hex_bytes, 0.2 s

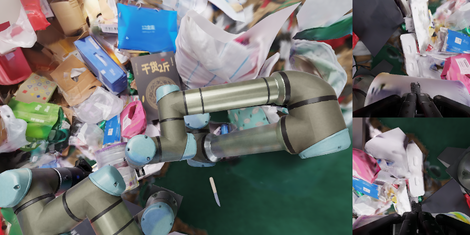R -162 793 -4, -23 97 -11, 34 -3 -94, 1. L -292 730 -55, 17 99 1, -29 4 96, 0. Camera 1308, 0 98 22, 100 0 0

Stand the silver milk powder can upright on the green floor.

91C8E063884E818891FFF6437886F87F37E48BDFFF
